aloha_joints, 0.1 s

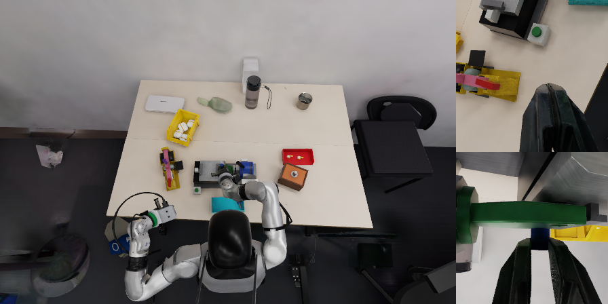R joints -120 -19 130 -4 -32 32 42, 375 28 85, 80 15 -58, -21 98 -3, 14. L joints 30 59 56 -37 -21 16 -71, 190 235 133, 53 -46 -72, -85 -31 -42, 0. Camera 2 0 1058, 41 0 -91, -4 -100 -2
[0.527, 1.032, 0.976, -0.648, -0.359, 0.276, -1.234, 0.00, -2.097, -0.329, 2.265, -0.075, -0.555, 0.558, 0.736, 0.18]

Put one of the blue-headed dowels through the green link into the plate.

[0.525, 1.036, 0.964, -0.651, -0.356, 0.278, -1.228, 0.00, -2.096, -0.331, 2.263, -0.074, -0.557, 0.556, 0.738, 0.01]
